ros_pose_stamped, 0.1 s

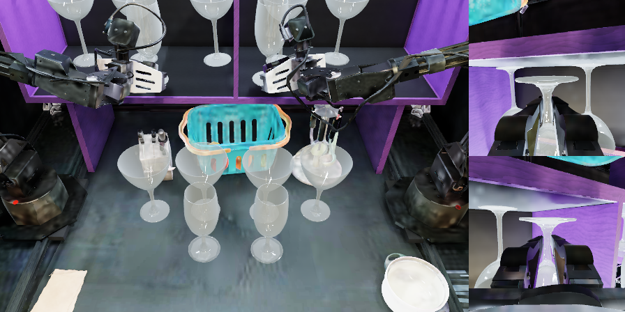R 176 -74 299, 83 49 -27, -52 86 -2, 9. L 169 191 298, 92 -29 -26, 31 95 2, 4. Camera -635 2 745, 75 0 -66, 1 -100 1
right_pose: {position: {x: 0.1761, y: -0.0737, z: 0.2991}, orientation: {x: -0.218, y: 0.766, z: 0.156, w: 0.585}}
right_gripper: {position: 0.0087}
left_pose: {position: {x: 0.1693, y: 0.1915, z: 0.2984}, orientation: {x: 0.130, y: 0.782, z: -0.088, w: 0.603}}
left_gripper: {position: 0.0043}

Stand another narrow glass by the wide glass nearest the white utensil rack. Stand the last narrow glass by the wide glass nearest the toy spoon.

right_pose: {position: {x: 0.1218, y: -0.0880, z: 0.3061}, orientation: {x: -0.204, y: 0.769, z: 0.145, w: 0.588}}
right_gripper: {position: 0.0000}
left_pose: {position: {x: 0.1185, y: 0.1875, z: 0.3062}, orientation: {x: 0.150, y: 0.779, z: -0.103, w: 0.601}}
left_gripper: {position: 0.0000}
